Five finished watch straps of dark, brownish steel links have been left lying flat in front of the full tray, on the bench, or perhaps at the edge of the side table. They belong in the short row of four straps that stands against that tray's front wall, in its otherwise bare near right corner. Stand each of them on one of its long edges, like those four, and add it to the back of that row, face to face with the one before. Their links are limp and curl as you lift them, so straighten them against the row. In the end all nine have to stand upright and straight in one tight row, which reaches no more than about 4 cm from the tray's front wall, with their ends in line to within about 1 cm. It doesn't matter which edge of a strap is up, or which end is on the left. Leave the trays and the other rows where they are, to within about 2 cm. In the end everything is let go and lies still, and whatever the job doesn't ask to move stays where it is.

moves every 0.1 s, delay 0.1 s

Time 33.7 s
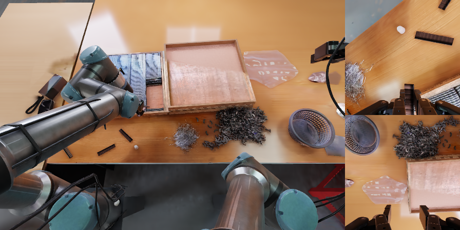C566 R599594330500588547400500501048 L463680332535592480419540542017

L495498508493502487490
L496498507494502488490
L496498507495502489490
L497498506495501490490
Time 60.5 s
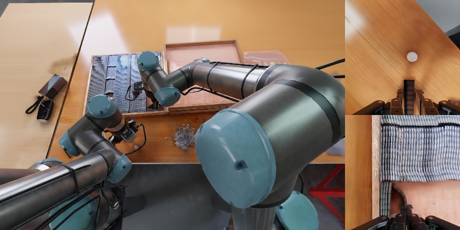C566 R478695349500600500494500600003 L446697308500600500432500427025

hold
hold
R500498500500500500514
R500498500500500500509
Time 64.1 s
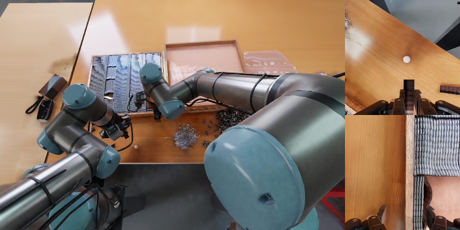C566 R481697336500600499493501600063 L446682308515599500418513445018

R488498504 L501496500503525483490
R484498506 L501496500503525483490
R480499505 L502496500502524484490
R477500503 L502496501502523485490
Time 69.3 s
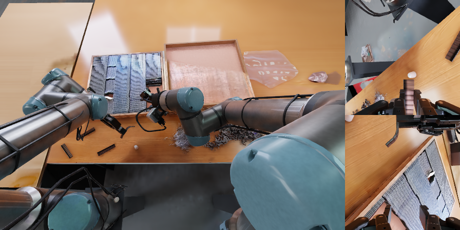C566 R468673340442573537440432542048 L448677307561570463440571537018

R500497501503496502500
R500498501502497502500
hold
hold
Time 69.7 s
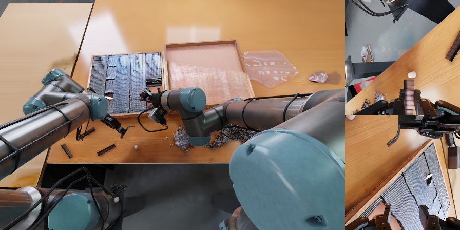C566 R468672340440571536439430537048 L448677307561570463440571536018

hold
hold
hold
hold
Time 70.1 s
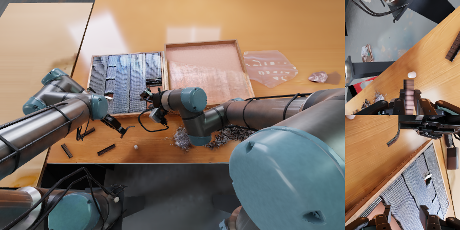C566 R468672341439571536440429536048 L448677308561570463440571537018

hold
L507499520
L523499564
L541502605
L539502597
L540506593
L528505563
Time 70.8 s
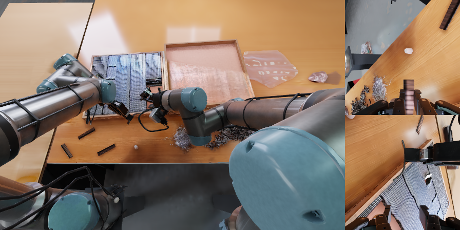C566 R468672341439571536440429537048 L454677326560571463440571537018

L519504540
L511503522
L506502511
L503501505
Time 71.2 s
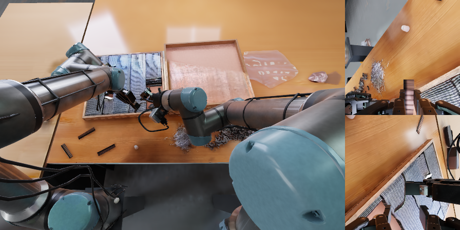C566 R468672341439571536440429537048 L460678338560571463440571537018

L501500503
hold
hold
hold
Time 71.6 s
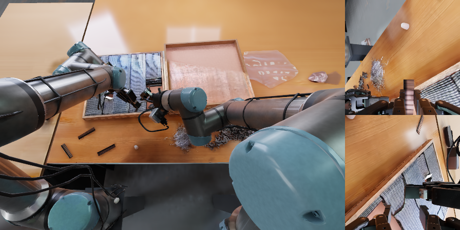C566 R468672341439571536440429537048 L460678339561570463440571537018

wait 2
R498502502 L502497497
R496505503 L504495496
R494507505 L506492495
R493509505 L508491494
R494509504 L507492495
R494508504 L507493495
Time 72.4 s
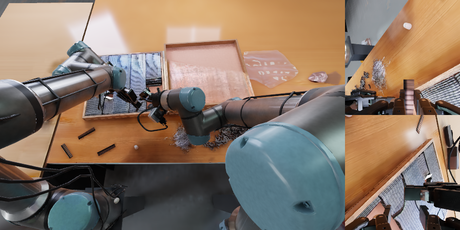C566 R467673341439571536440429536048 L461677338561570463440571536018

R494508504 L506493496
R496506503500500500460 L505495497
R497505502500500500460 L503496497
R498503501500500500460 L502498498
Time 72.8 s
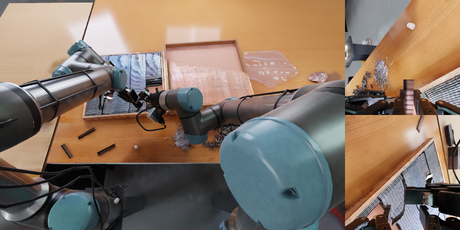C566 R466675342439570536440429536048 L463675337561570463440571536018

R499502500 L501499498
R500501500500500499466 L501499499
R500501500500500499481
R500501500500500499492
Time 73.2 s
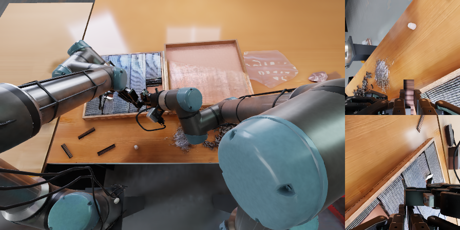C566 R465675342439570536440429536008 L463675337561570463440571536018

R500501500500500500492
hold
hold
hold
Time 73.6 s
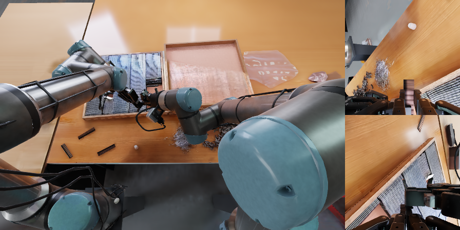C566 R465675342439571536439429536004 L463675337561571463440571536018

hold
hold
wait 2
L500499500500500500525
L500499500500500500525
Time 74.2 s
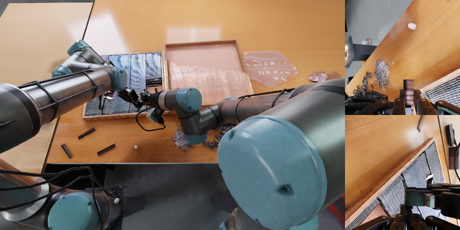C566 R465675342439571536439429536004 L463675337560571463440571536018

L498497501500500500525
L497496501500500500525
L496495502500500500522
L495495503501500500505
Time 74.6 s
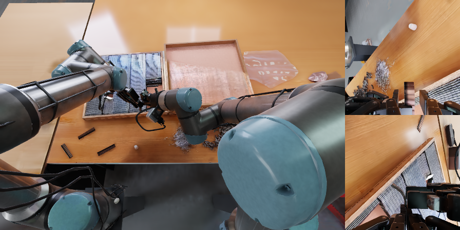C566 R465675342439571536439429536004 L463674337560570463440571536040

L495495503
L495496503
L495496502
L495497502
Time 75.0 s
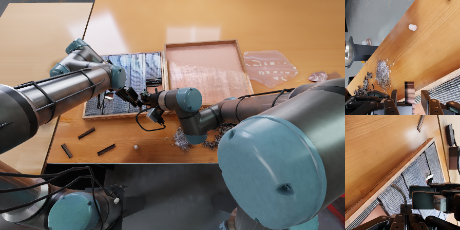C566 R465675342439571536439429536004 L462673337561571463440571537042

L495497502
L495497502
L496497502
L496497502
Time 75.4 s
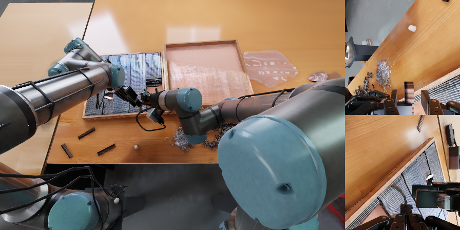C566 R465675342439571536440429536004 L461672337561571463440571537042

L496497502
L496497502
L496497502
L496497502
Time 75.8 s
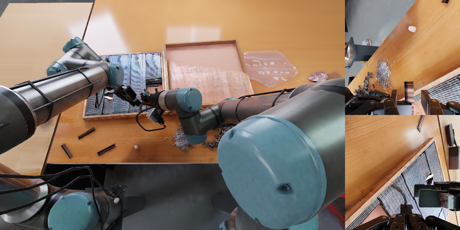C566 R465675342439571536440429536004 L461672337561571463440571537042

L496497502
L496497503
L497498502
L497499502
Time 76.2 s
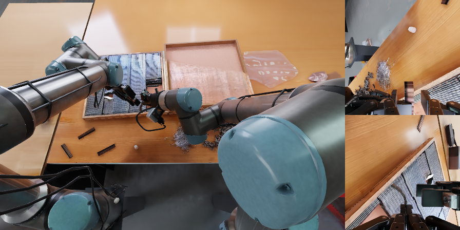C566 R465675342439571536440429536004 L460671337561571463440571537042

L498499502
L498500502
hold
hold
hold
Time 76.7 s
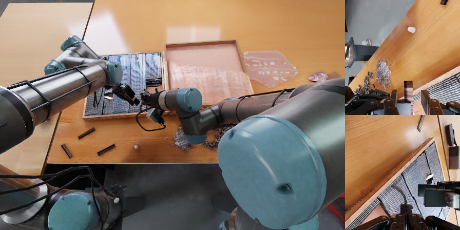C566 R465675342439571536440429536004 L459670338560571463440571537042

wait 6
L500500495501501501500
L496500481503504504500
L490502462507509509500
L481505441512514515500
L470510424518519520500
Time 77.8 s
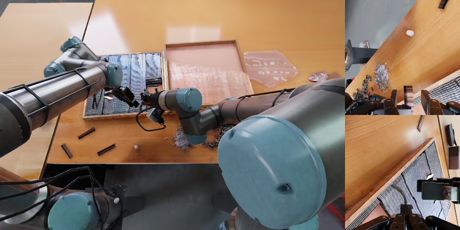C566 R465675342439571536439429536004 L458671334557573463439568540042

L457516412523523524500
L445524409526525527500
L434531413529525528500
L427537423530524528500
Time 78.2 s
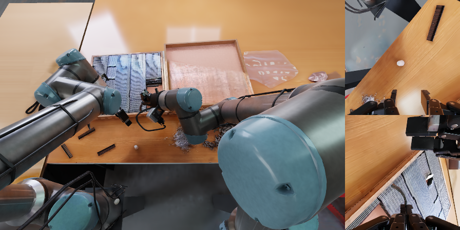C566 R465675342439571536439429536003 L449674314536588469437547561042

L425541436530522526500
L429541451528519523500
L439537465524516519500
L454529477518512514500
